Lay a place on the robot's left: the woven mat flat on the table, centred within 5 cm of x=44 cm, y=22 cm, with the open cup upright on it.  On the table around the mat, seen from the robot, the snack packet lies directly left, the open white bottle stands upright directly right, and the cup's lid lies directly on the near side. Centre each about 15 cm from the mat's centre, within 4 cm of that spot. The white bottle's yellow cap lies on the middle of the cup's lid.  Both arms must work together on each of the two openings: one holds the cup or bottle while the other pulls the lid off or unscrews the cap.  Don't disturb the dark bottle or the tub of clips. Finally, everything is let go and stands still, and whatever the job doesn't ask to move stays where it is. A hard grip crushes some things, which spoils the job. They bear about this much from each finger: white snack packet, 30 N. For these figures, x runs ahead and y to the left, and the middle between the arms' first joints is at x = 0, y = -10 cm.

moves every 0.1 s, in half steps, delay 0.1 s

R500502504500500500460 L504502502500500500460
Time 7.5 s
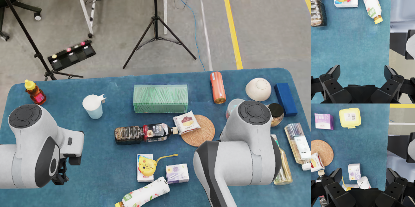C560 R548719323500600498504498400085e552632207 L424718320499600497501497400085e427631204

R502504506500500500460 L508502502500498500460
R504516528498498502460 L527512512500494498460
R505530548496498502460 L549522521502488496460
R511556587494496504460 L590540539502478494460
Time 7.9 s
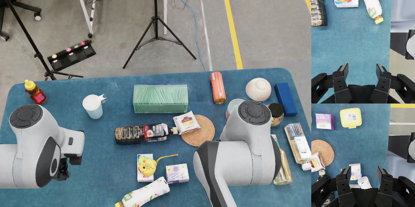C560 R548719324499600499504499400046e552631209 L425718320498600498502498400049e427631204

R515578619490494505460 L621558551503470490460
R521598652484492505475 L652578565501464488465
R522614674482492507490 L668590572499460488480
R521622688480492507500 L678594577499458486495
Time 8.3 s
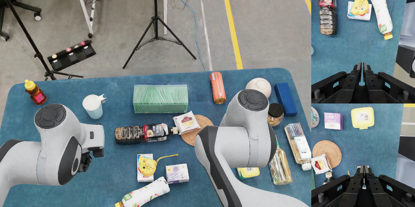C560 R550727338498600498506498400001e552626226 L441723328501600504516503401003e429629211

R521628694479492509500 L680592581497458484500
R517632691481492509500 L681588585497458484500
R517632687483492509499 L681586587497456484500
R514630665487494509499 L683588589497456482499
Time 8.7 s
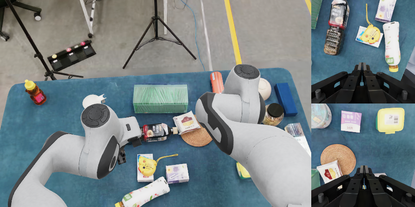C560 R553744364496599490510490401001e552627263 L466735338505600508536506407001e432625229

R513628645490494507499 L685590589497456482499
R512612605492496508499 L683592589499456484499
R508594575494498506499 L679596591499456486499
R503564546498498506499 L671604586499460486499
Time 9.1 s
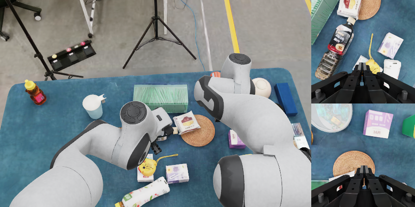C560 R555762382494599484512485402001e552638289 L493745350511599513557504418001e437626253

R500540528500498506499 L663612582499462488499
R497518516502498506499 L632616570499470490499
R497506510502500506499 L604616562498474494499
R498504508 L567600546500484496499
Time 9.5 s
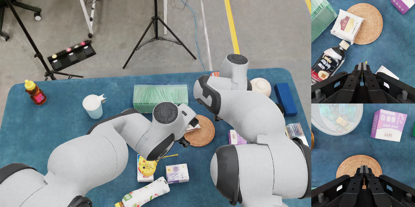C560 R556768386494598483513484402001e552643296 L516759359515598516571501430001e443634275

R498504506 L540580536500490500499
R498506504 L519552525502494500499
R498506504 L507530518
R498506504 L503516512
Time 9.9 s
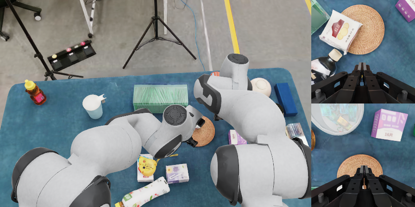C560 R556768387493598483513484402001e552643296 L522770363516597516574498433001e448642285

R498506504 L504510508
R498506504 L504510506
R498506502 L504510506
R498504502 L504512506
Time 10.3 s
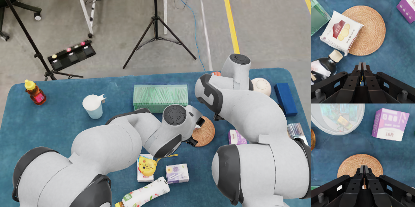C560 R556769387492598484513485402001e553644296 L522770364516597516575499434001e448642286

L504510504
L504510504
L504508504
L502506504
